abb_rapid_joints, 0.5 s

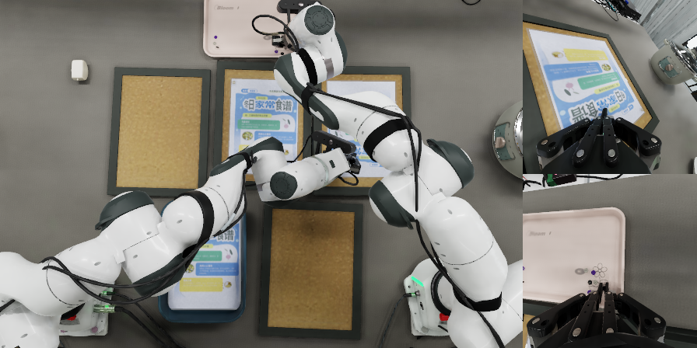R joints 37 68 -13 -55 16 138 24, 729 -90 22, 23 14 -96, 3 -99 -13, 9. L joints -62 65 -1 -76 12 185 -55, 372 -281 43, 29 -65 -70, -44 -75 50, 0. Camera 209 -1 1267, 9 0 -100, 0 -100 0
T_ROB_R: MoveAbsJ [37.3,68.2,-13.0,-55.1,15.9,137.9,23.6], vmax, fine, tool0;
T_ROB_R: g_MoveTo 9.4;
T_ROB_L: MoveAbsJ [-62.5,64.5,-1.2,-75.6,12.0,185.1,-54.7], vmax, fine, tool0;
T_ROB_L: g_MoveTo 0.1;

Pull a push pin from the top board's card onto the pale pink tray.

T_ROB_R: MoveAbsJ [37.4,68.3,-13.3,-53.6,15.8,136.4,25.3], vmax, fine, tool0;
T_ROB_R: g_MoveTo 0.0;
T_ROB_L: MoveAbsJ [-62.5,65.1,-1.2,-75.5,12.0,185.2,-54.6], vmax, fine, tool0;
T_ROB_L: g_MoveTo 0.0;
